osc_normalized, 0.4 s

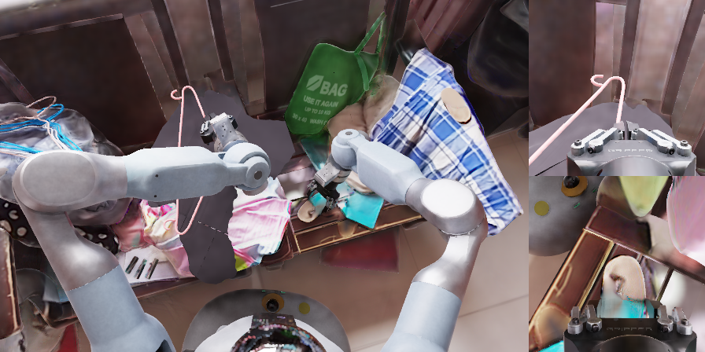R 447 -122 39, -31 18 -93, 69 72 -9, 61. L 590 203 356, 66 43 -62, 56 -83 3, 6. Camera 132 20 1319, 30 2 -95, 7 -100 0

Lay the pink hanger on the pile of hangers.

[-0.001, 0.005, 0.051, 0.000, 0.000, 0.000, 0.10, 0.001, 0.003, 0.002, 0.000, 0.000, 0.000, 1.00]
